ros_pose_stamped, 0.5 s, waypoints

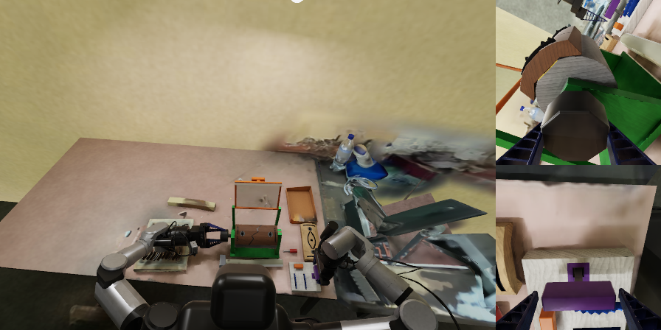R 267 -338 65, 0 0 -100, -100 -1 0, 75. L 405 72 105, 0 -100 1, -45 -1 -89, 54. Camera -91 -22 1077, 70 -1 -71, 2 -100 3
right_pose: {position: {x: 0.2668, y: -0.3381, z: 0.0649}, orientation: {x: 0.710, y: -0.705, z: 0.000, w: 0.003}}
right_gripper: {position: 0.0751}
left_pose: {position: {x: 0.4046, y: 0.0717, z: 0.1052}, orientation: {x: 0.162, y: -0.685, z: 0.691, w: 0.162}}
left_gripper: {position: 0.0543}

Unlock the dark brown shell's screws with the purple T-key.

right_pose: {position: {x: 0.2665, y: -0.3373, z: 0.0638}, orientation: {x: 0.709, y: -0.705, z: 0.002, w: 0.003}}
right_gripper: {position: 0.0436}
left_gripper: {position: 0.0297}
